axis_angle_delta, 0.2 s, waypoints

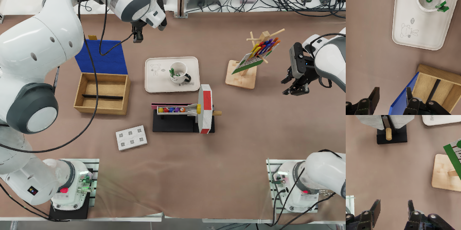R 328 -409 304, -5 22 -97, 99 -8 -7, 45. L 573 205 312, 13 29 -95, -97 -18 -19, 44. Camera -43 27 1046, 32 1 -95, 0 -100 -1

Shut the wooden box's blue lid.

right position: -0.1 0.0 0.0; rotation: 0.61 0.37 0.70 0.5; gripper: 4.5
left position: 0.1 4.9 1.0; rotation: 0.73 0.31 -0.61 6.4; gripper: 4.4
